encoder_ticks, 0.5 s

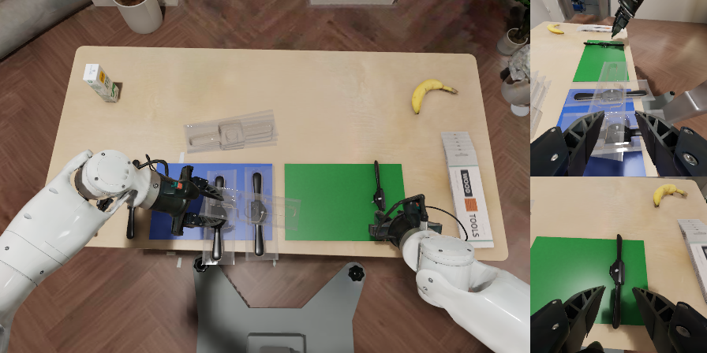R joints -9 -24 -21 -111 113 18 -42, 456 -240 70, 54 5 -84, 9 -100 0, 42. L joints 13 -34 10 -76 -48 0 -63, 435 163 112, -6 -71 -70, -100 1 8, 45. Camera 293 32 854, 29 3 -96, 7 -100 -1
1949,1775,1809,786,3334,2252,1568,42,2192,1661,2165,1186,1497,2046,1327,45

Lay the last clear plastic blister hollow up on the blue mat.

1949,1775,1809,786,3334,2252,1568,42,2185,1613,2169,1256,1507,2007,1261,45
